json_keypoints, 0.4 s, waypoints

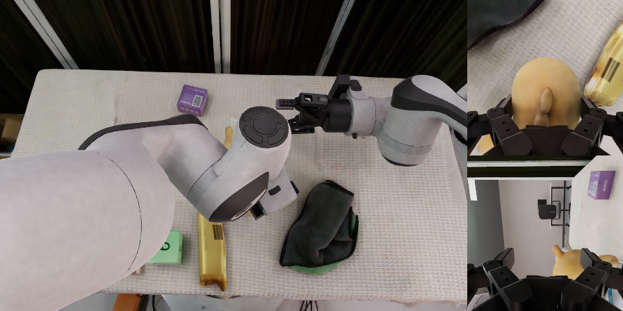R 575 -70 162, -7 100 -1, 0 -1 -100, 85. L 413 -29 92, -1 0 -100, -58 82 0, 77. Camera 204 0 843, 36 2 -93, 9 -100 1
{"right": {"points": [583.5, -190.0, 163.5, 575.1, -69.8, 214.7, 574.7, -70.8, 110.2]}, "left": {"points": [414.0, -28.5, 212.3, 384.9, 10.7, 92.5, 441.0, -68.3, 92.2]}}

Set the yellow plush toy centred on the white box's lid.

{"right": {"points": [584.0, -191.4, 166.8, 575.2, -71.0, 217.7, 574.8, -72.4, 112.7]}, "left": {"points": [414.2, -30.8, 203.4, 399.0, -5.5, 83.6, 427.6, -54.6, 83.1]}}
